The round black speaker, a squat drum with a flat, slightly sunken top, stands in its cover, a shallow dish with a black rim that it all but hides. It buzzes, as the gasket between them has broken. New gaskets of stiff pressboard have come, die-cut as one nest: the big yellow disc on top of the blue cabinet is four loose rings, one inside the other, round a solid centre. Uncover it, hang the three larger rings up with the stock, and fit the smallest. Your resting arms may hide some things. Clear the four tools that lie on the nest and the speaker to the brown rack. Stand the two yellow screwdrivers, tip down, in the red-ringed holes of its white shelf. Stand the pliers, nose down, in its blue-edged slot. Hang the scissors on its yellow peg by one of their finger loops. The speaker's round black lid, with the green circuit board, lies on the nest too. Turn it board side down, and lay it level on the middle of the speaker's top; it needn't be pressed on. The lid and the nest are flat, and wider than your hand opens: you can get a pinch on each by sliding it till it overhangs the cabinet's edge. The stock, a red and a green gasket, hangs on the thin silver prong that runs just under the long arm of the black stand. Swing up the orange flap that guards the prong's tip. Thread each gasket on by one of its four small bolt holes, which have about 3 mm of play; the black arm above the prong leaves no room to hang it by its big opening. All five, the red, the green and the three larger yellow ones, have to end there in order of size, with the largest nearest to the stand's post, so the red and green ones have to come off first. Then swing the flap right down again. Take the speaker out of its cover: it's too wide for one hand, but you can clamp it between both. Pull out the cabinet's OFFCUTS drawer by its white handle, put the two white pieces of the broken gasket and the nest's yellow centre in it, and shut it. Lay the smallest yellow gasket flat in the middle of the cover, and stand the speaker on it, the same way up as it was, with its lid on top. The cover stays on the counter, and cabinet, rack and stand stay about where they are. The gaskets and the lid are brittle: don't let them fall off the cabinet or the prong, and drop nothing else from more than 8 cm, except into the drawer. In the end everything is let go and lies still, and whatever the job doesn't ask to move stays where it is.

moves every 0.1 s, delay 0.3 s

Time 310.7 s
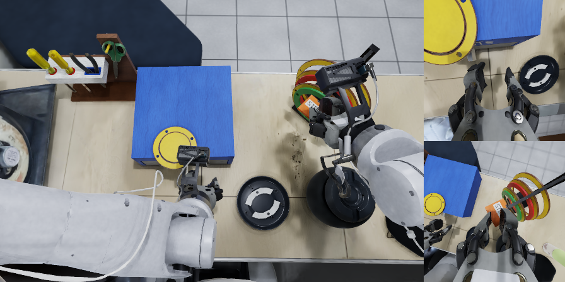C574 R550621300480570568596499529017e620557206 L491668270508586551600494496040e429558244

R503524501 L488506500
R504524502 L496502500
R505523503
R505522503
R505519503 Le507495498
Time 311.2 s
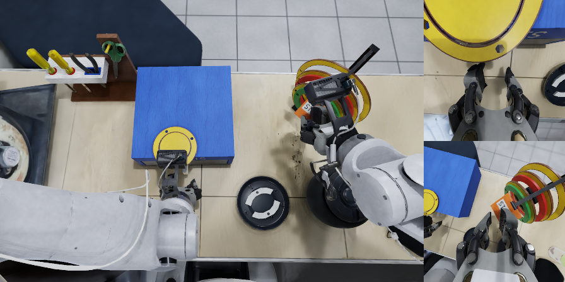C574 R550631300479570568595499530017e620559210 L479675269498588548600500504040e431557244

R505516503 Le508494498
R505514504
R506514504
R505509503
R504504502
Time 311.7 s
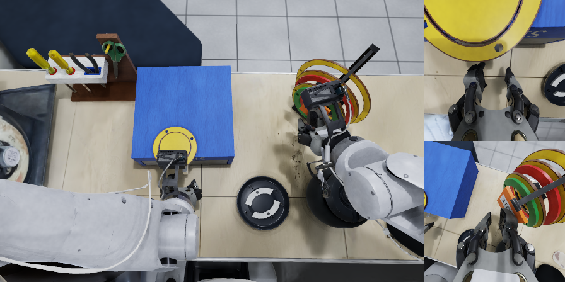C574 R552640302479570568595499530017e620562214 L479675269498588548600500503040e432556243

R503500503
R503500503
R503500502
R502500502
R502500502
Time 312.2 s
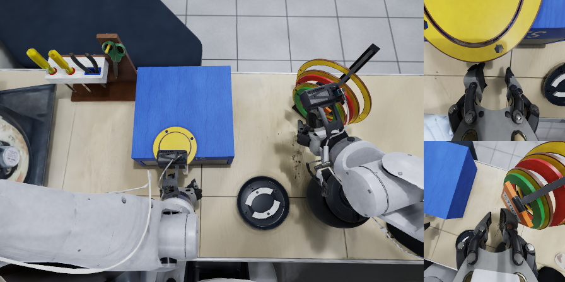C574 R552643302479571567595500530017e621563215 L479675269498588548600500503040e432556243

R502500502
R502499502
R502499501
R502499501
R502499501
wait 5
R506500491
R511500481
R512502471498497500513
R509503465497494499513
R500506471495489497509
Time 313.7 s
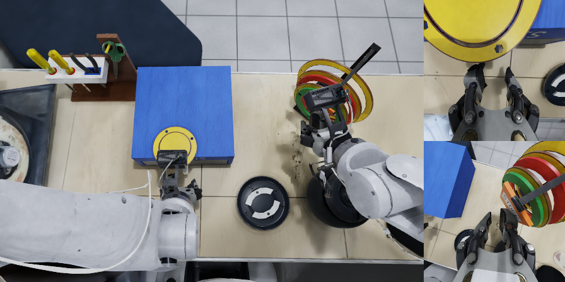C574 R555643301480571568596499529017e622563213 L479675269498588548600500503040e432556243

R491509479493483495500
R489512484491477491500
R488513485490474488500
R488514486490472487500
R487515487491471487500e484490524
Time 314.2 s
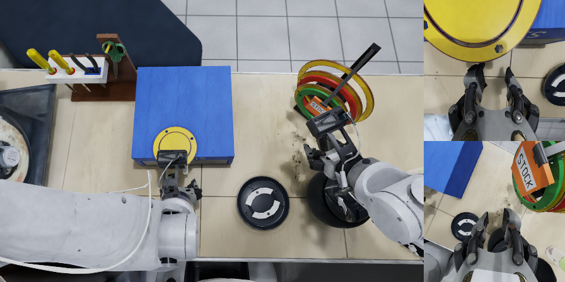C574 R556646288472577557588497548030e626564203 L479675269498588548600500503040e432556243

R488516488491471488500e483494527
R486517487491470489500
R486519487492470488500
R485522485493469488500
R483525483494469489500
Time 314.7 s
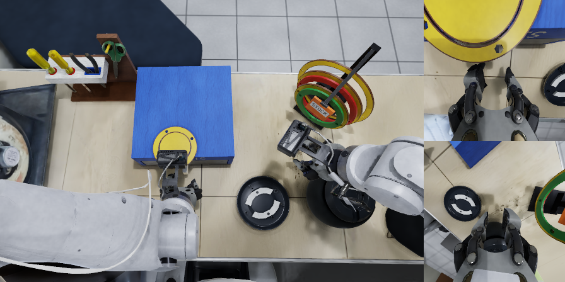C574 R551653282468591527551492586030e617558213 L479675269498588548600500503040e432556243

R481527481495469489500
R478531477496468488500
R474533473497468488500
R472532470498472488500
R472530469499475488500
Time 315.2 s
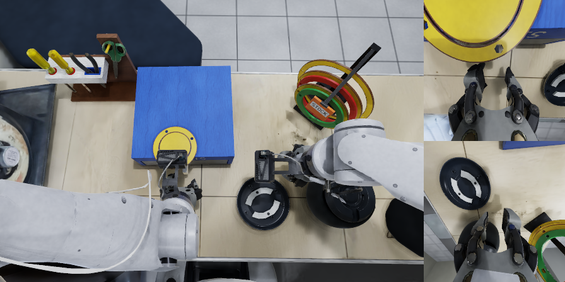C574 R544663276480598505498494600030e604557228 L479675269498588548600500503040e432556243

R478524473499481490500e466507522
R483518477499486493500e473507516
R490510485499492496500
R496504490498496498500
R499501494
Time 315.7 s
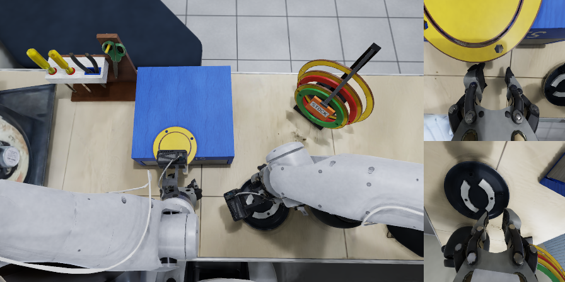C574 R532676266498600501459498591030e587559240 L479675269498588548600500503040e432556243

R499501495
R499501495
R499501495
R499501495
R499501495
R499501495
R499501496
R499501497
R500500498
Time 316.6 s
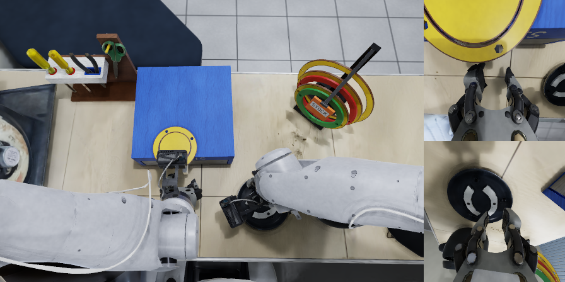C574 R531678264500600500454500589030e584560242 L479675269498588548600500503040e432556243

hold
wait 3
R499509500501496500500 L500502508504500500500
R498517501501492500500 L500503516507500500500
R499521499499494500500 L499505518508501501500
R501520500 L499505519509501501500
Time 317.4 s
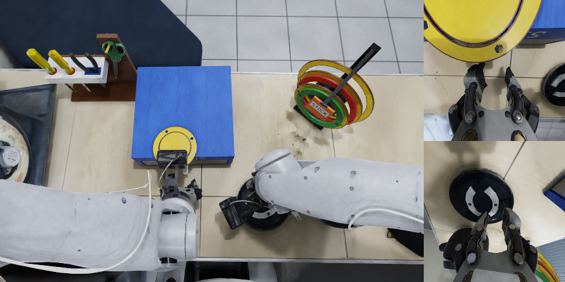C574 R531679263500600500453500588030e584560243 L479675270498587549600500504040e433556244

R501514500 L499506514508500501500
R501509500 L499506510506500500500
R501504501500499500494 L499504504503500500494
R501502501500499500494 L499502501501500500494
R501502501501500499488 L500500500500500500488
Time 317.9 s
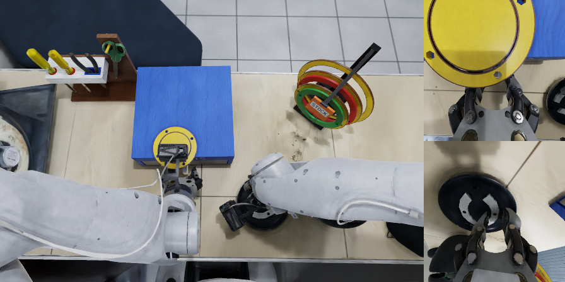C574 R530686263500600500447500585030e582565247 L479677278498579562600500503040e437560247

R501502502501500499488 L500500500500500500488
R501502502501500500488 L500500500500500500488
R501502502500500500490 L500500500500500500488
R501502501500501500492 L500500500500500500488
R501502501500501500492 L500500500500500500490
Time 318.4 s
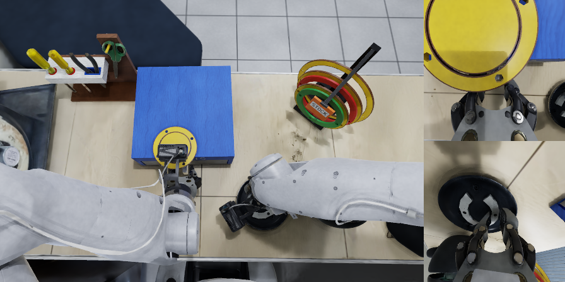C574 R530686263500600500446500584017e582565247 L479678279498578563600500503025e438561248

R501502501500500500495 L500500500500500500492
R502502501500500500495 L499500500500500500493
R502502501500500500504 L499500500500500500495
R502502501 L499500500500500500495
R502502501 L499500500500500500504
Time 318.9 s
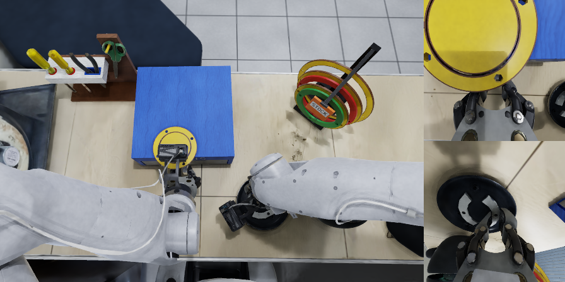C574 R530686263500600500446500584014e582565247 L479678279498578563600500503013e438561248

R502502501
R502502501
R502502501
R502502501
R502502501
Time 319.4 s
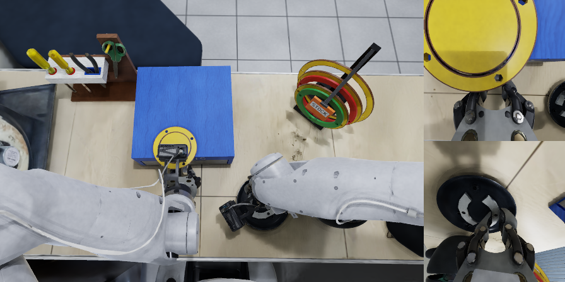C574 R530686263500600500446500584014e582565247 L479678279499578563600500503013e437561248

R500502503 L500500492495500500500
R498502506 L500501484491500500500
R499492505 L501500473485500500500
R500483503 L501500466481500500500
R500478502 L502500463480500500500
R500478503 L502500464480500499500
R500487502 L502499465481500499500e495489490
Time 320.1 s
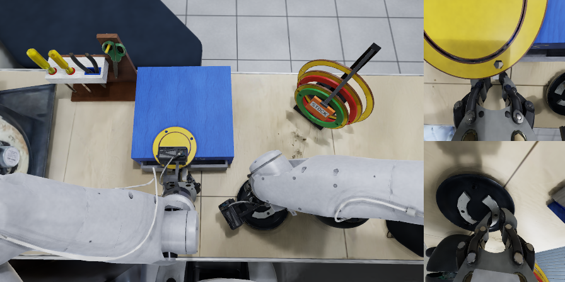C574 R530685264500600499446501584014e582565246 L479678271498587549600500503013e434558245

R500495502 L502499466482500499500e500489491
L502499475486501500500
L502499482490500500500
L502499491495500500523
L502500496498500499523e503497498
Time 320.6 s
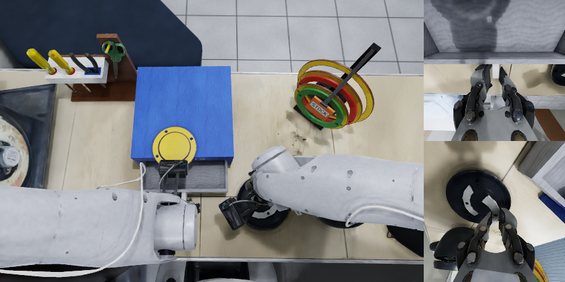C574 R530678264500600499446500584014e583561243 L479678253499599517600500503013e430554240

L502500500500501499516
hold
hold
hold
hold
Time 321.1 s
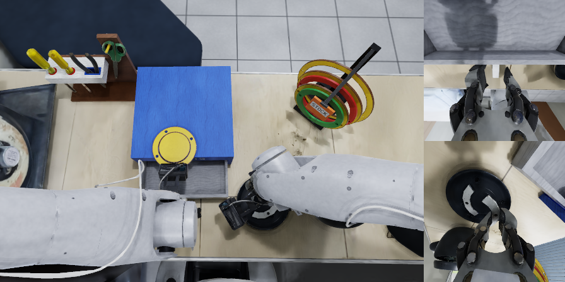C574 R530678264500600500446500584014e584560243 L479678250500599511600500503034e430553240

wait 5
R493491503501503504500 L500488500
R487482506502506509500 L500477499
R474472512505511516500 L492468511502494492500
R464467515506515520500 L482466520503490486500e445488454
R451470515505520519500 L467474533506487478500e422507443
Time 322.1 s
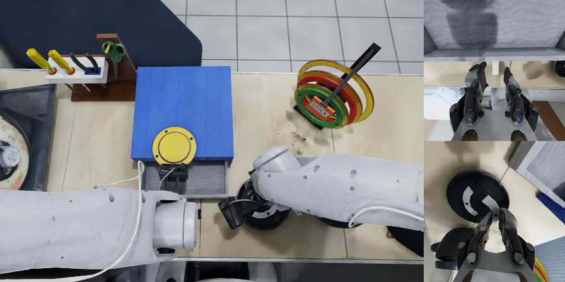C574 R528676265496600500449498586014e585560242 L479676249499600510600500502034e427552236

R443476514504525517500 L456483542508487473500
R445488510504523511500 L451483538504485470500
R451498507504521505500 L451478536501485469500
R467517502502513501500 L460470534497484475500
R480531499501505500500 L468466531493482481500e490509474
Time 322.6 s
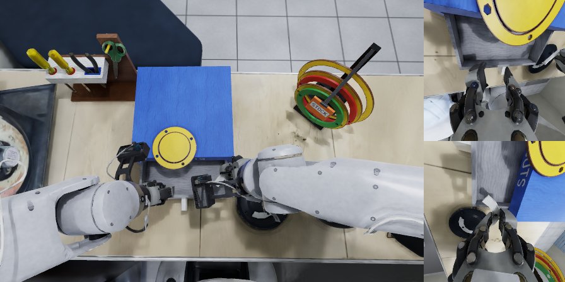C574 R506662272469594517487478597014e587558240 L466663263531593520593466515034e398554214

R493534497 L480470524495486487500e499498488
R498530498 L484480517496490492500
R500517499499500500520e497512508 L492490508497495496500
R500507500499500500520e501507504 L496497504
R500501501500500500514
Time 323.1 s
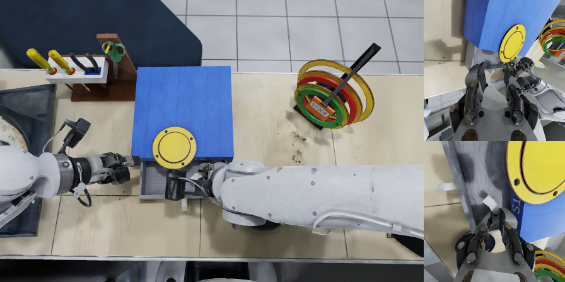C574 R494671274469592525505475597014e574563247 L451649276557578525568438539034e384565195

hold
hold
hold
hold
hold
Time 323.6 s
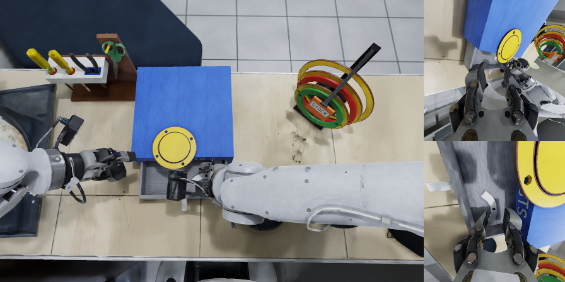C574 R494674274470592525505476597033e574565248 L449647277558578526565437542034e384566194

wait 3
R500488500 L504504498504498495496
R500477500 L508508496508497491500
R504469498498499499500 L515514490511495486500
R510468495496499496500 L518516490515493482500
R523482489493496491500 L520519486516492478500
R534496482489493487500 L519521486517491477500
R547508476487487485500 L517522487515491479500
R554512474487482485500 L517522488512493480500
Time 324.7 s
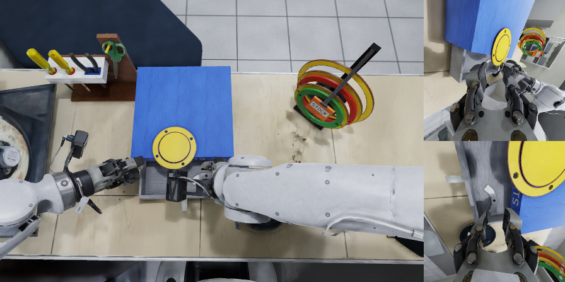C574 R498664271474595519501481598033e578560244 L456651276570554547545416530031e380574189

R557518472492481486500 L512517493509495485500
R555521471497480488500 L508513495506496490500
R548522470501484490500 L504506498503498495500
R542522472504488491500 L502503499
R531517477504492493500
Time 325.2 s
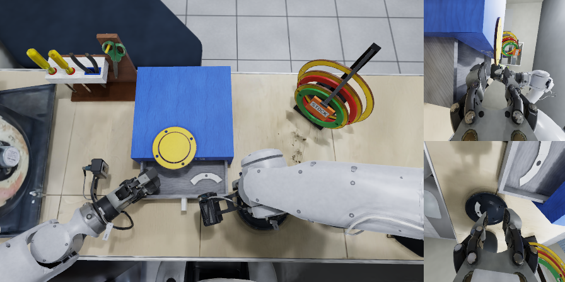C574 R522670258498600498470501595033e583559241 L463659272574515565512401509031e375594190

R523512482503495495500e504502501
R512506492502497497500e504503501
R505503494
R501501498
hold
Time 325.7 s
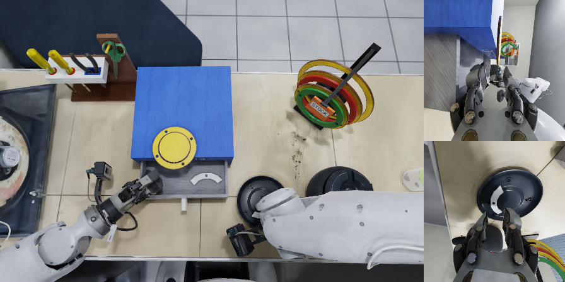C574 R538678249511599506454499589033e587559240 L464660272574512566509401508031e375598190

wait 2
R501509501500501500494 L503500505500497500500
R502517503500502500494 L506500511500494500500
R503520501 L509499512500495500500
R502519500 L509499510
R501513499 L508499509
R501508499 L507499509
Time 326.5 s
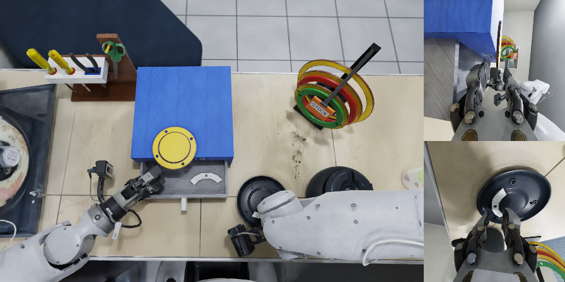C574 R539681249511599506454499589028e586561242 L465660274571513569509401509031e375601190

R500504500499500500473 L504499506500499500469
R501502500499500500473 L501499502500499500469
R500502502500500500483 L501499500500500500482
R500502502500500500486
R500502502500501500486
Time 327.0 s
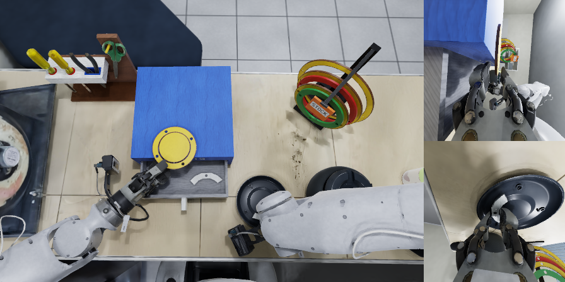C574 R539686248511599505454501589016e584564245 L468660279569513571509401509012e375607191

R500502501500501500486
R500502501
R500502501
R500502501
R500502501
R500502501
R500502501
R499502504 L500496500
R498502507 L500492500
R498492506 L499487500
R499483503 L498484500
R499478502 L499483500
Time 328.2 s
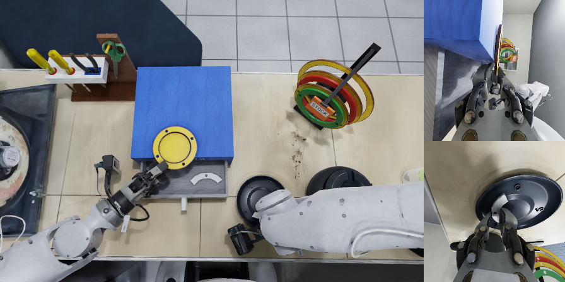C574 R539686249511599505454501589015e585564245 L469659278570512571508401509005e375606191

R499478501 L499484500
R500487501 L499491500
R500495501 L499497501
hold
hold
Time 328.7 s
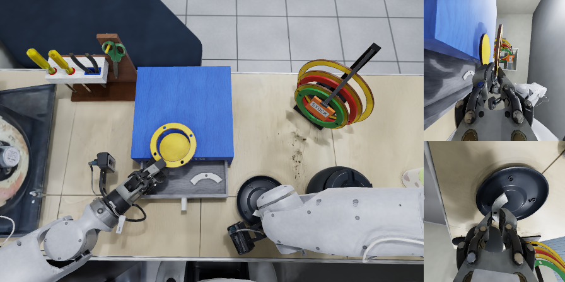C574 R539679250511599505455501589014e587560242 L469652278570513571509401509005e375598191

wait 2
L495492497499502504496
L491484495497505509496
L488471493496509515496
L486462491495511519496
R492494504499502504490 L495459499496513522496
R484488507498504507490 L506460506496513523496
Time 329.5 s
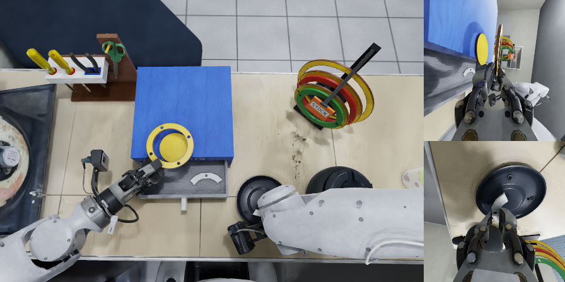C574 R539678250511599505455501589014e587559241 L466647277572521566517402513005e377587190

R471480515498506511490 L523471520500516520496e502497521
R463476519498507513490 L535484530503519517496e501504554
R453475525498507511490 L534498529503518510496
R448476526498506508490 L530505525503517506496e518489558
R444482527499504505490 L524510521502515504496
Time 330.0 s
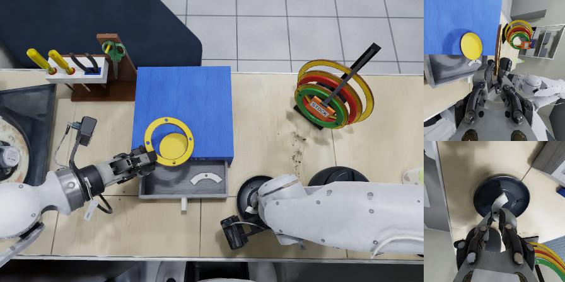C574 R531673252501600500460500592014e589559240 L469632279571553546554417511005e384565190

R444488526499503503490 L520513518501513505496
R450497522498502503490 L523513524502516503496
R457503518498502503490 L527514528503519500496
R473519511 L522514525503515500496
R484532505 L516512518502511500496
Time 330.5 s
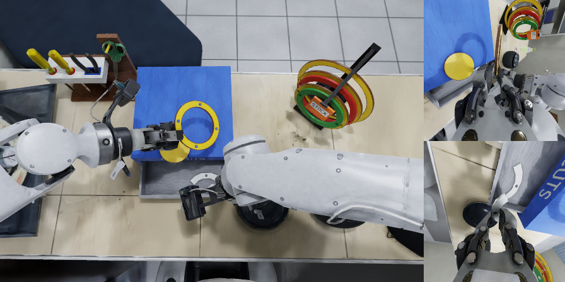C574 R505663265489599497469499595014e578561244 L482634291577558528562422490005e393561215

R495533500 L508506509501506500496
R499527499 L502504504
R500514500500501500520
R500506500500501500520
R499501500500500500517
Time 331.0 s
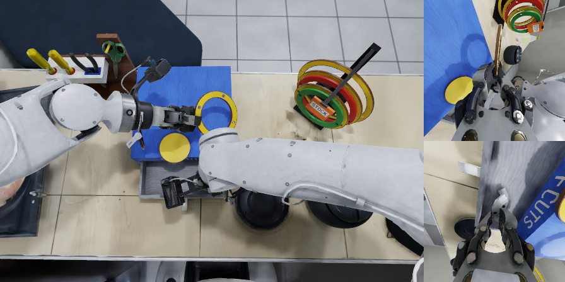C574 R495673269487599496471500596014e567568250 L490638300581557514558423475005e403563232

hold
hold
hold
hold
hold
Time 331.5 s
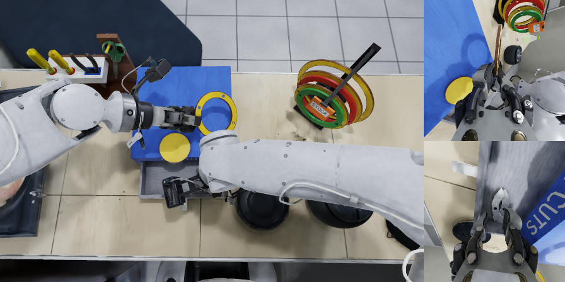C574 R495676269487599496471500596033e568569251 L490638300581557514558423475005e403563232

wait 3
R501489500
R501478500
R504460504501503504500
R509450507502505508500
R522445517504513516500
R531446524504520522500
R532452538503527518500
R528458547501530514500
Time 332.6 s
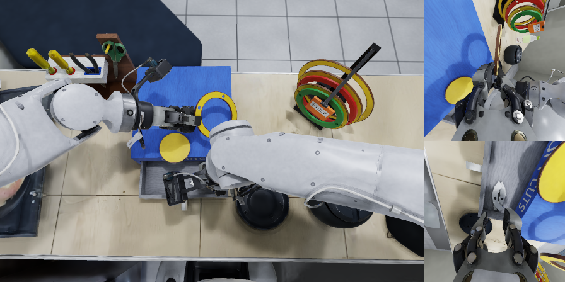C574 R498660270479598497477498597033e576563246 L490638300581557514558423475005e403563232

R519467557499531509500
R514474563496532506500
R505484560495528504500
R501493553495524502500
R499498539496517501500
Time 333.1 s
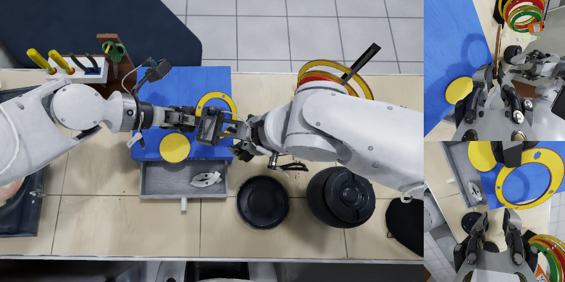C574 R510640292459590515527496596033e597561238 L490638300581557514558423475005e403563232

R498499528497512501500
R499500514498506500500
R499500505
hold
hold
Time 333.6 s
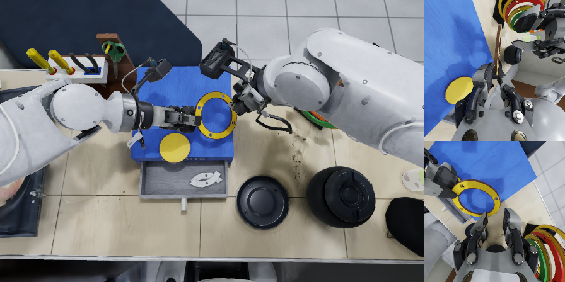C574 R511637313462590522557504582033e589563243 L490638300581557514558423475005e403563232

hold
R497508502
R495517505
R495520505
R495518505
R497510503500500500467
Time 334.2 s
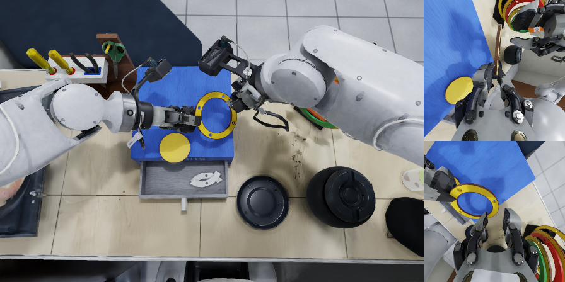C574 R510638314462590522558505581033e587564244 L490638300581557514558423475005e403563232

R500505501500500500467
R501501501501500500479
R502501501501500500485
R502500501500500500485
R502500500500500499485
